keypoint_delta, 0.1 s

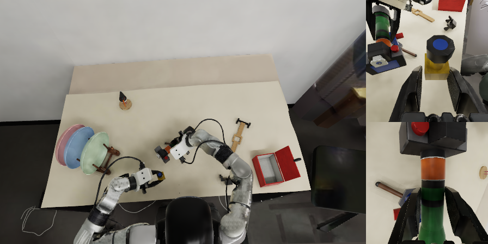R -25 914 319, -60 79 13, -55 -53 65, 30. L -82 882 175, 80 51 30, 35 0 -94, 28. Camera 1023, 1 90 43, 100 -1 0

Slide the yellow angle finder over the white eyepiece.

R500500500484484520517516481 L498463514473499570485499514
